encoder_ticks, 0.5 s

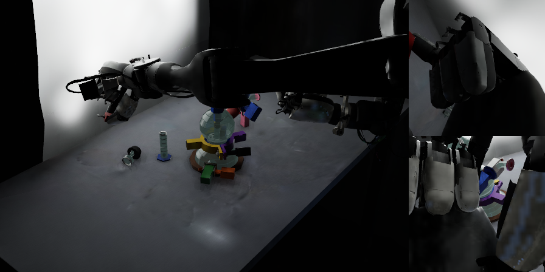R joints -65 -85 40 18 80 120, 346 -66 230, 93 -38 4, -37 -93 -3, 30, tips 43 101 69, 46 46 74, 27 74 5, 40 74 -9, 51 73 -27. L joints 21 -82 108 75 -3 17, 651 231 122, 3 -14 -99, 88 -46 10, 16, tips 36 -94 67, 35 -51 69, 12 -75 5, 24 -76 -10, 38 -77 -26. Camera -248 942 737, 56 -66 -51, -76 -65 0
1314,1083,2506,2254,2961,3417,30,43,101,69,46,46,74,27,74,5,40,74,-9,51,73,-27,2289,1120,3273,2899,2019,2243,16,36,-94,67,35,-51,69,12,-75,5,24,-76,-10,38,-77,-26

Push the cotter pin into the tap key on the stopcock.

1292,1119,2532,2259,2891,3342,35,43,101,69,46,46,74,27,74,5,40,74,-9,51,73,-27,2212,999,3267,2825,2222,2433,0,36,-94,67,35,-51,69,12,-75,5,24,-76,-10,38,-77,-26
